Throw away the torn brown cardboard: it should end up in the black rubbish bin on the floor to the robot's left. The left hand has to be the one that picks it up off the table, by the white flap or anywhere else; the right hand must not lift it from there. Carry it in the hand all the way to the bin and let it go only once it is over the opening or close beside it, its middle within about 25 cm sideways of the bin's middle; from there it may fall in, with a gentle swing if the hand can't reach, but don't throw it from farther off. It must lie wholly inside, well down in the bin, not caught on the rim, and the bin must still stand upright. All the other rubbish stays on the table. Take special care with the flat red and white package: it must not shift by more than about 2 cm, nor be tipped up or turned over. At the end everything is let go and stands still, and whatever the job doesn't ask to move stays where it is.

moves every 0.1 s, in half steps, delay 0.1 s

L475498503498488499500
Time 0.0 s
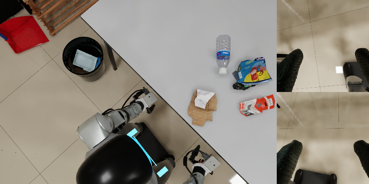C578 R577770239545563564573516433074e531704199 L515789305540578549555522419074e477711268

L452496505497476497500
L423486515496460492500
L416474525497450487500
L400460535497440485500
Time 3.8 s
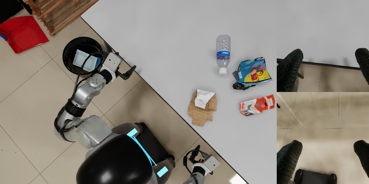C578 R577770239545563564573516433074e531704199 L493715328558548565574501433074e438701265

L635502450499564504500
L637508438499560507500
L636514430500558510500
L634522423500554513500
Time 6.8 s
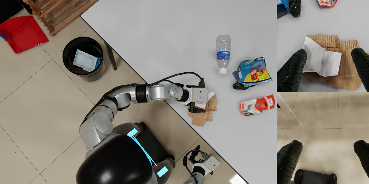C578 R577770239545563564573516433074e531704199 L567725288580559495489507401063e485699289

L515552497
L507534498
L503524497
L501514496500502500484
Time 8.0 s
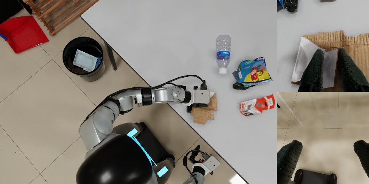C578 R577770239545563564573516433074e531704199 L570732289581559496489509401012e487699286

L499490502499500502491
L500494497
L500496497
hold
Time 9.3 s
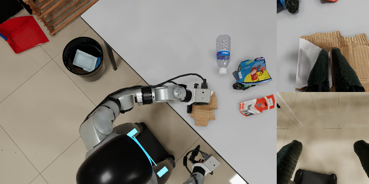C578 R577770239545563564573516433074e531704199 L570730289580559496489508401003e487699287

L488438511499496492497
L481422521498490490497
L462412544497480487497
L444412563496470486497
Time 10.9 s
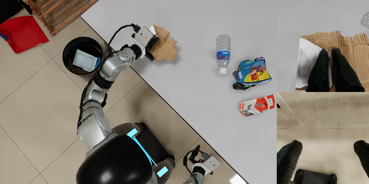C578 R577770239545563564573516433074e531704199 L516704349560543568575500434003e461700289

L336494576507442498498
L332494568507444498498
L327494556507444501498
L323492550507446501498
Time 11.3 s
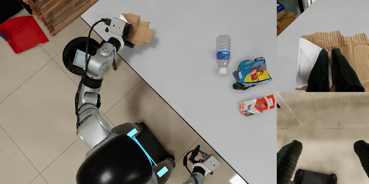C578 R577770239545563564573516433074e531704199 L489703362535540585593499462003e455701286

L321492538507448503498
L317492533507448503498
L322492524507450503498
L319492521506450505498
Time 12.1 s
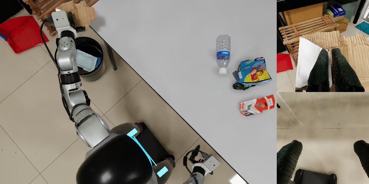C578 R577770239545563564573516433074e531704199 L430701372481534592598497521003e446696286

L375492515501468508498
L393494514499472507498
L429504512492482507498
L454502512489490507498
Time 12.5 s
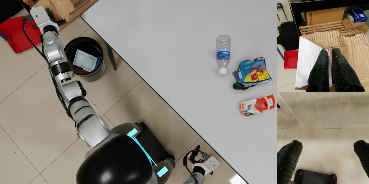C578 R577770239545563564573516433074e531704199 L411701376464533587592496539003e444688291

L475496508492496509498
L484502500493498512498
L488498496496500512498
L488486498497502513498
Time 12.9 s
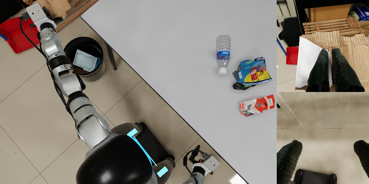C578 R577770239545563564573516433074e531704199 L408703377462537585590495543003e445682295

L490488497498502512498
L488486498498500512498
L493488499500500510498
L496492502
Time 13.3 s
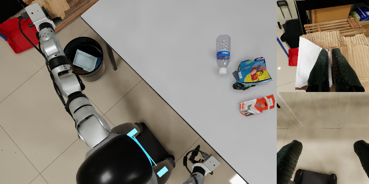C578 R577770239545563564573516433074e531704199 L407702377461536585591498542003e444682294

L497498500
hold
hold
hold
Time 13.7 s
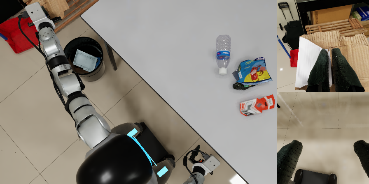C578 R577770239545563564573516433074e531704199 L407701377460536585591500542003e444682294

L500498500500500500540
L500498500500500500540
L500500500500500500540
L500500500500500500540
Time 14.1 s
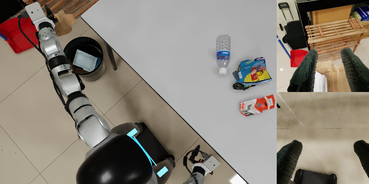C578 R577770239545563564573516433074e531704199 L407701377460535585591501542032e444682294

L500500500500500500528
L500500500500500500513
hold
hold
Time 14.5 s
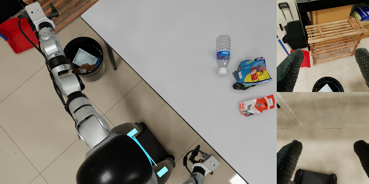C578 R577770239545563564573516433074e531704199 L407701377460535585591501542072e444682294

hold
hold
L508510483491500495500
L514518467482500491500
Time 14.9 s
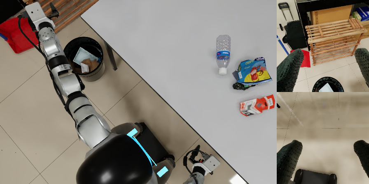C578 R577770239545563564573516433074e531704199 L407701377460536584591501542072e444682294

L524526450473500483500
L531524445471500479500
L530530447471500482500
L526526454475500483500
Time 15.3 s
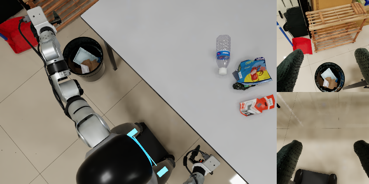C578 R577770239545563564573516433074e531704199 L410705369463551577591503542072e442686291

L517516473486500489500
L510512485492500491500
L502510494497500495500
L503508497
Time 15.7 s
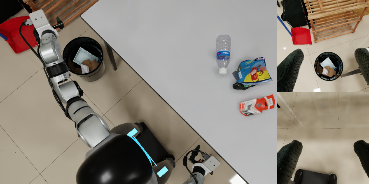C578 R577770239545563564573516433074e531704199 L412707364465559573591503542072e442687290

L501504498
hold
hold
hold
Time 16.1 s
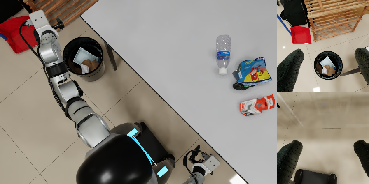C578 R577770239545563564573516433074e531704199 L412707364466560573591502542072e442687290

hold
hold
hold
hold
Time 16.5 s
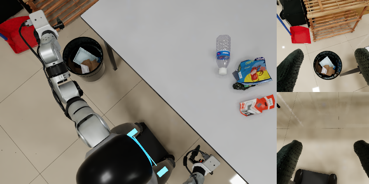C578 R577770239545563564573516433074e531704199 L412708364466560573591501542072e442687290

hold
hold
hold
hold
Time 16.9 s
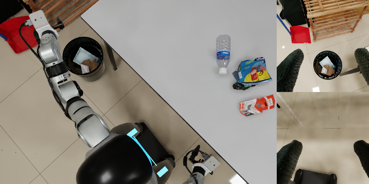C578 R577770239545563564573516433074e531704199 L412708364466560573591501542072e442687290

hold
hold
hold
hold
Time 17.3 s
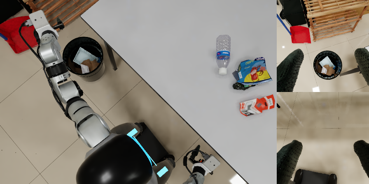C578 R577770239545563564573516433074e531704199 L412708364466560573591501542072e442687290

done
